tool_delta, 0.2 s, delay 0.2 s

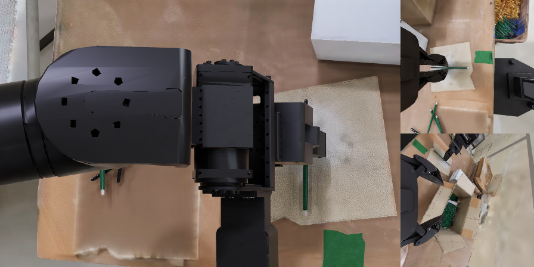R 242 456 67, -28 60 75, 94 1 34, 92. L -85 674 63, 12 99 0, -99 12 3, 6. Camera 698, -30 95 12, 95 30 0

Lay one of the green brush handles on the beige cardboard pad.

L501495507501500500515
